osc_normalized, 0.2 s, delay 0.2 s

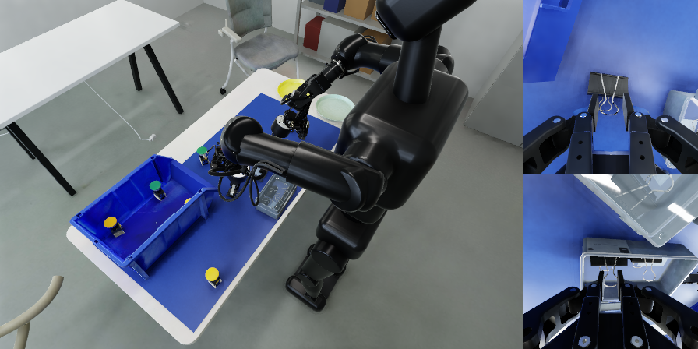R 404 -45 51, 29 27 -92, -37 92 16, 20. L 398 168 42, 23 -5 -97, 37 -92 14, 30. Camera -49 608 957, 35 -48 -80, -81 -59 0

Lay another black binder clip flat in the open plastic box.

[-0.001, -0.002, -0.002, -0.001, 0.003, 0.005, 0.32, -0.004, -0.003, -0.001, 0.000, 0.004, 0.002, 0.72]
